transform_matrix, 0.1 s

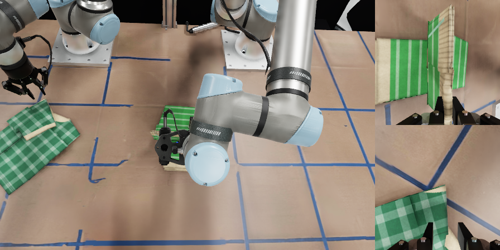R 328 -445 90, 0 0 -100, -52 85 0, 32. L 520 74 153, -59 0 -80, -80 0 59, 12. Camera 860 6 810, -50 7 -86, 3 100 7
right matrix: -0.854 -0.520 0.001 0.328 -0.520 0.854 0.004 -0.445 -0.003 0.003 -1.000 0.090; gripper: 0.032
left matrix: 0.001 -0.804 -0.594 0.520 -1.000 -0.002 0.000 0.074 -0.002 0.594 -0.804 0.153; gripper: 0.012

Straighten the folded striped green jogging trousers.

left matrix: 0.001 -0.777 -0.629 0.536 -1.000 -0.003 0.001 0.075 -0.003 0.629 -0.777 0.135; gripper: 0.000
